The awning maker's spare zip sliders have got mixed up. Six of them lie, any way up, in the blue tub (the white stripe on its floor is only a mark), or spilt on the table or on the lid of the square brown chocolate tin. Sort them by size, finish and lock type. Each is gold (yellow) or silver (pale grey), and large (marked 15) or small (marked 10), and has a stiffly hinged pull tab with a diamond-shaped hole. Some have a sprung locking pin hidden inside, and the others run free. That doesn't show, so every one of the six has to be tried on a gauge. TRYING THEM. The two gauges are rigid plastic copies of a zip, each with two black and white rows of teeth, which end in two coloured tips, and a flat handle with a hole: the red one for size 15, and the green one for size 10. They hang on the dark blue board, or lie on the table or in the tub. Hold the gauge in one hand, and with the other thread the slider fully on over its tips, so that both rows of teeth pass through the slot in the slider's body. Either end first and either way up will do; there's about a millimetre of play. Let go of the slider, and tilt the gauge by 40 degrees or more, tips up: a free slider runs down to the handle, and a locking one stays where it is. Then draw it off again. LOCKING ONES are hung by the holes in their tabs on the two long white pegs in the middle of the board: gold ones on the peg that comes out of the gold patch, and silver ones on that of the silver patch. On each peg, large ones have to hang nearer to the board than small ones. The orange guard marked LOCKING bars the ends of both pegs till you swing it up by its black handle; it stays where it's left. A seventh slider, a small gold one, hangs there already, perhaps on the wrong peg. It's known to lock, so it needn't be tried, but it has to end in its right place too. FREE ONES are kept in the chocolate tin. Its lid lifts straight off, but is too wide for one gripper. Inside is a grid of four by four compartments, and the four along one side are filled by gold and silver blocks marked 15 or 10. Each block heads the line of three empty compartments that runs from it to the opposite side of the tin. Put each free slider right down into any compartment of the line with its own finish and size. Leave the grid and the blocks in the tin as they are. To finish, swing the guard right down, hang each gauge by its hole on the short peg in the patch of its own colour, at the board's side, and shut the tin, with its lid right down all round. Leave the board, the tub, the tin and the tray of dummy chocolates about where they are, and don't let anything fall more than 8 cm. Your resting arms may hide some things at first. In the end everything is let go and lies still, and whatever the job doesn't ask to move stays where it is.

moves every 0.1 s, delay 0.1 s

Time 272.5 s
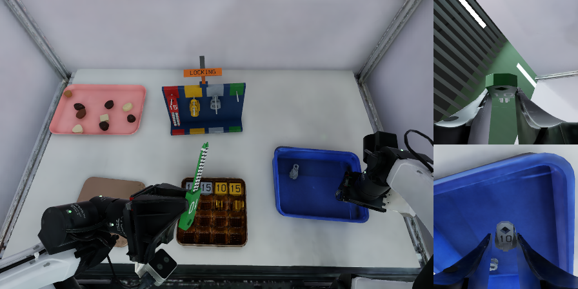C560 R589669309523597506467513406022 L494588276591464479540567562025

R466457495516478500490
R465456495516478501490
R463455496516478501490
R463454496517478501490
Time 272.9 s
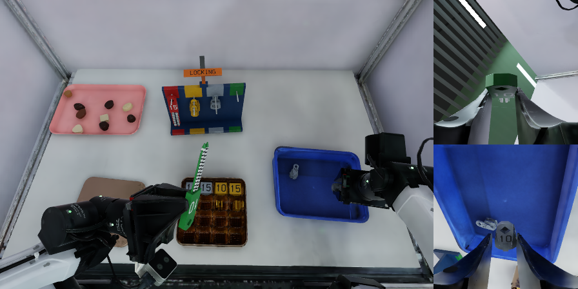C560 R581656309522593528487531406022 L494588276591464479540567562025

R462452497517479500490
R461449499518479500490
R461444501519479500490
R462440503521479500490
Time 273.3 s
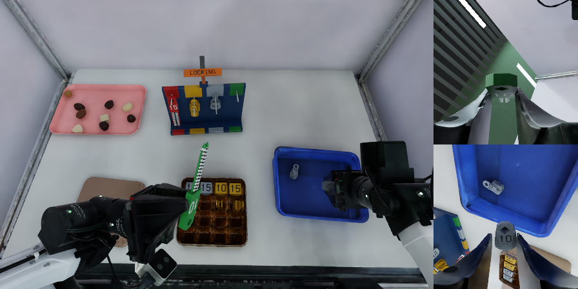C560 R570645307515588546507545411022 L494588276591464479540567562025

R463438503522480500490
R463438502522480500490
R464438502522481499490
R465437503523481499490
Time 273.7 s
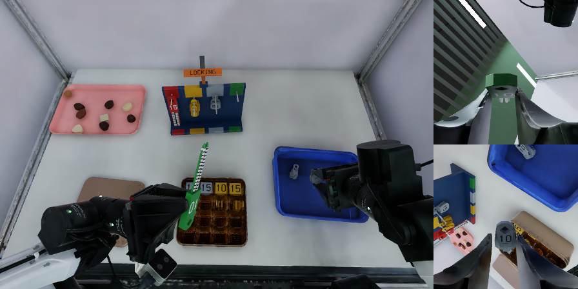C560 R558630306503578563525560424022 L494588276591464479540567562025

R465436503524482499490
R465434504525482499490
R464430505527482500490
R464428506528482501490
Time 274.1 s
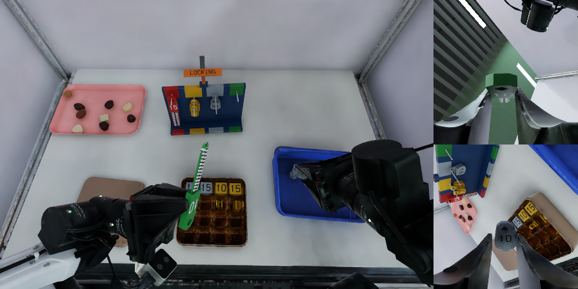C560 R546618305490568573541570441022 L494588276591464479540567562025

R464427506529482501490
R464427506529482502490
R463426506529482502490
R462426506529482502490
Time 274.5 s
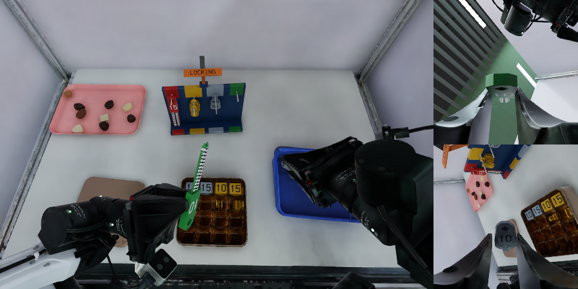C560 R536605304476553581551578464022 L494588276591464479540567562025

R461426505529481503490
R461426503529481503490
R463426501529480504490
R461425498529479504490
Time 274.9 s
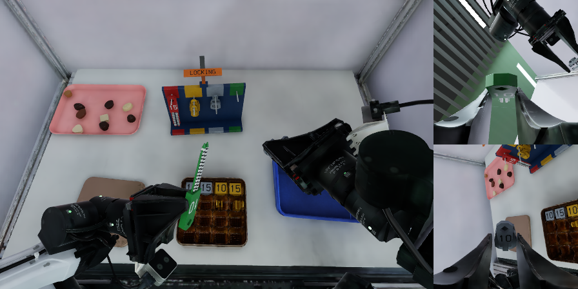C560 R525592305462538584558581489022 L494588276591464479540567562025

R461426495529477505490
R460427493529476505490
R462430490529475505490
R463432488529475505490
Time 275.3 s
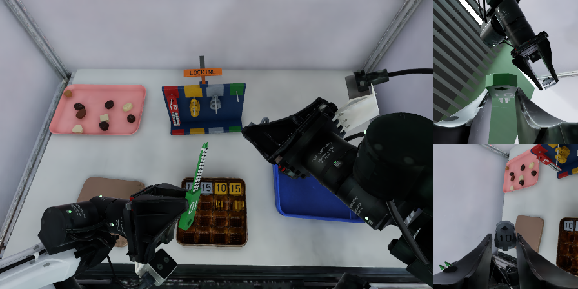C560 R515581305447524582559580514022 L494588276591464479540567562025

R466436485530474506490
R468439483530474506490
R475451481526478506490
R483460481522483507490
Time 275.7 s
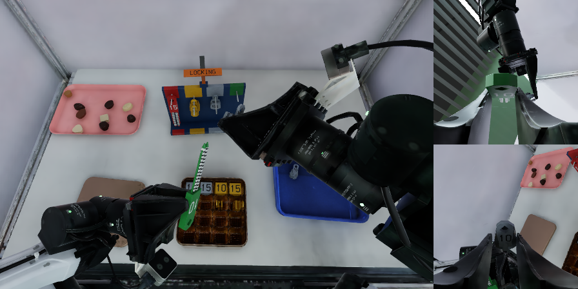C560 R506573304432512572554575539022 L494588276591464479540567562025

R489467481518487507490
R491474482515490507490
R493479482513491506490
R496478482512492507490
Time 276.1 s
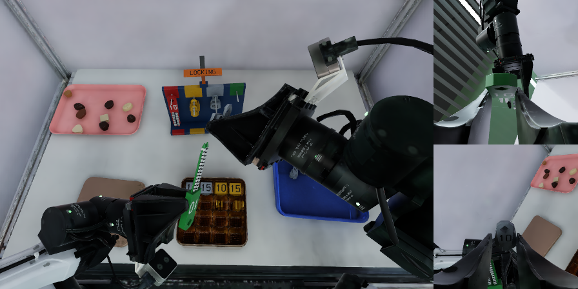C560 R502571302425506566550571550022 L494588276591464479540567562025

R497477483512492507490
R498476484511493507490
R498474486511494507490
R499474488510495507490
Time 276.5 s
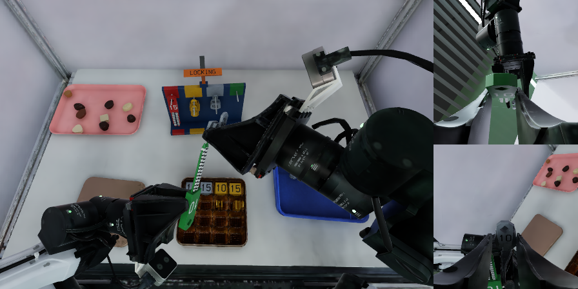C560 R501573300423504564549569553022 L494588276591464479540567562025

R500475489509495507490
R501475490508496507490
R501475490508496507490
R501476491508496507490
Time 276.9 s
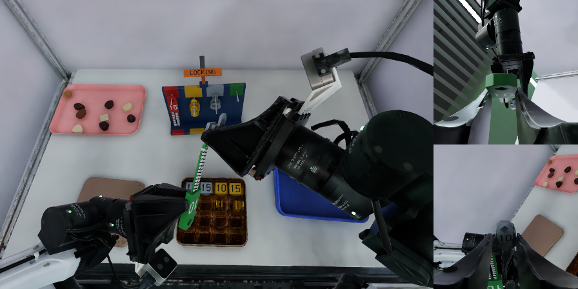C560 R501572299423503564548569555022 L494588276591464479540567562025

R500479492507496506490
R499487496504498504490
R498496500
R498502502
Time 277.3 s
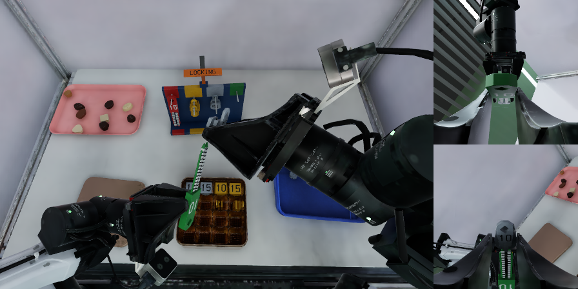C560 R502565296421493561541567562023 L494588276591464479540567562025

R498504503
R499505503
R499505503
R499505503
R499505502
R499504502
R500503501
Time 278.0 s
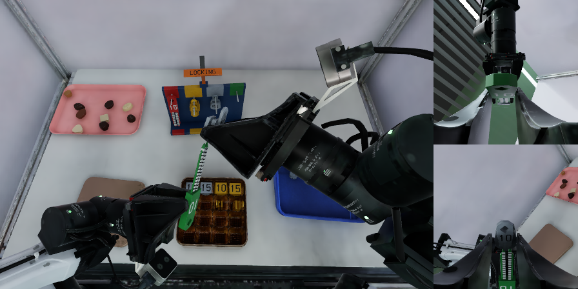C560 R501565297421493560541567562023 L494588276591464479540567562025

R500502501
R501502501
hold
hold
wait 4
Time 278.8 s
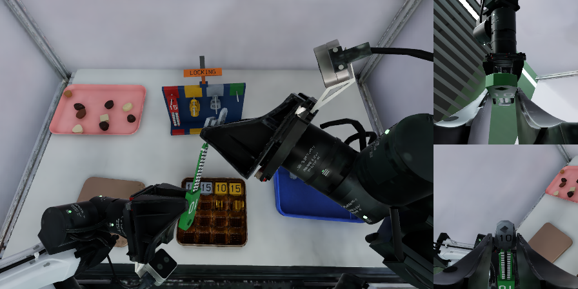C560 R501566297421494560541567561023 L494588276591464479540567562025

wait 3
R498501500500499500490
R496503501499499499490
R496505500
R496505499
R498504497
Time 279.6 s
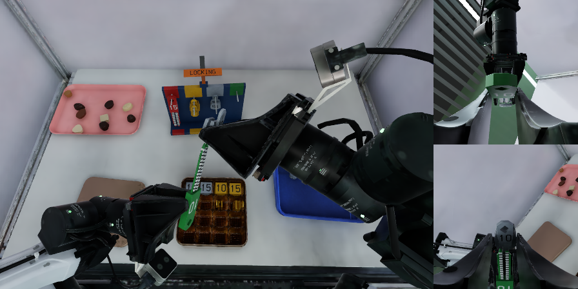C560 R500567297421495560542567561023 L494588276591464479540567562025

R498504494500498500490
R499504494
R500504493
R500502492500498500490
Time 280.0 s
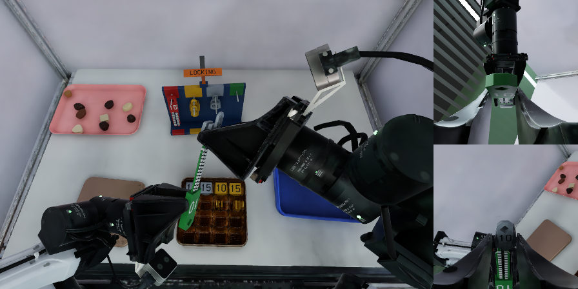C560 R500568297420496560542568560023 L494588276591464480540567562025

R499503491
R498504490500497500490
R498505490
R498506491
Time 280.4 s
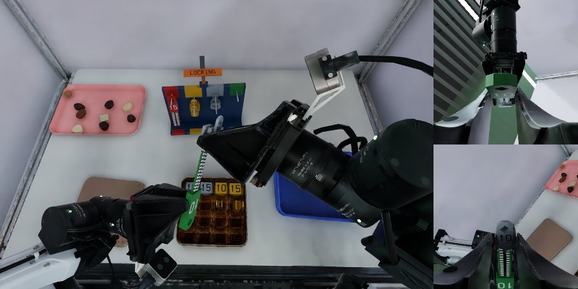C560 R500569295420496559542568561023 L495589276591464479540568562025

R498505492
R498505493
R499503495
R500501496
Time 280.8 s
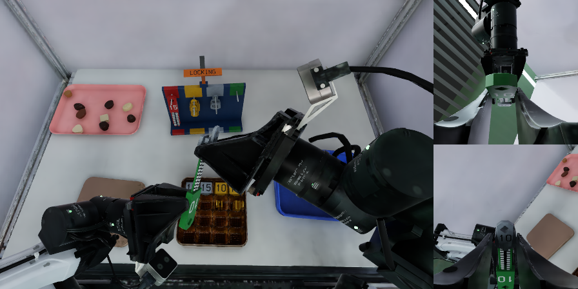C560 R499572293418498557541568561023 L494588276591464480540568562025

R501498498
R501497499
R501496500
R501496500
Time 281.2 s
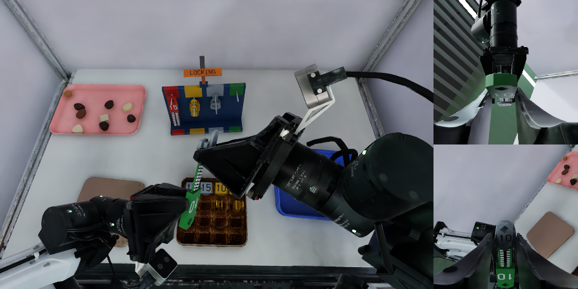C560 R498572292418498557541568561023 L494588276591464480540568562025

R501496500
R501496500
R501496500
R501497500
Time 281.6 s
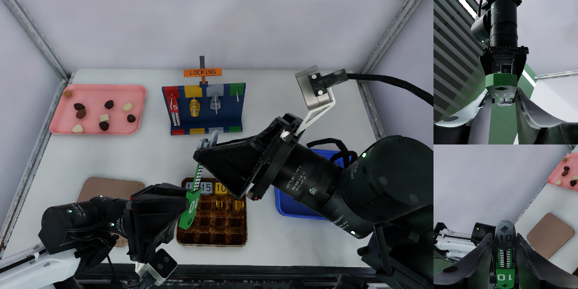C560 R498572293418497558541568561023 L494588276591464480540568562025

R501497499
R501498499
R500498499
hold
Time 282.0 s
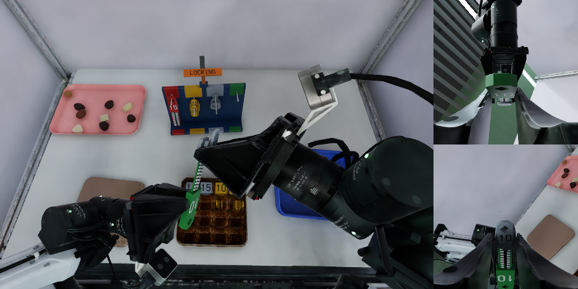C560 R499572293419496558541568561023 L494588276591464480540568562025

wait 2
R499502497501499500507
R498505494
R497508492
R497509493
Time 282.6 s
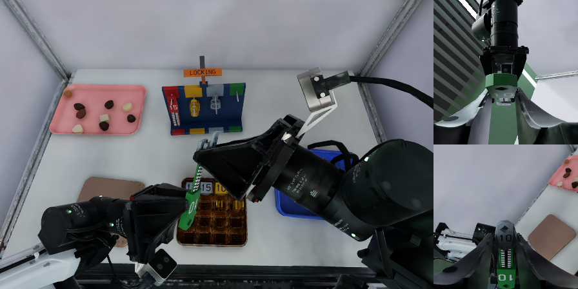C560 R498572291418496557540568562023 L494588276591464479541567562025

R499507496
R499505498
R499506497500502501500
R499506497
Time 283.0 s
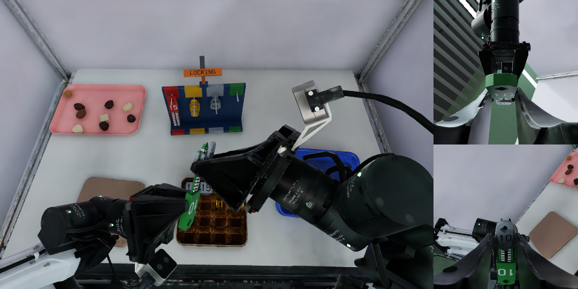C560 R497575289418496557539568562023 L494588276591464479541567562025

R499506497
R500504499
R500502501
hold
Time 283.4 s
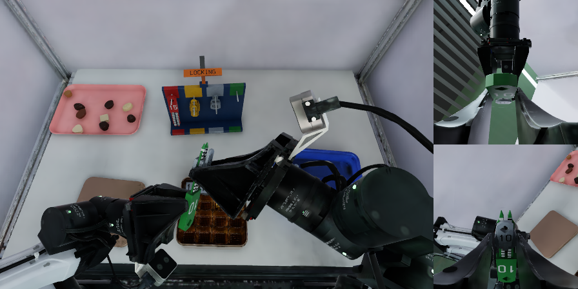C560 R497576288418495557539568562023 L494588276591464479541567562025

R500501502500501500518
R500501501500501500518
R500502501500501500515
R500503501
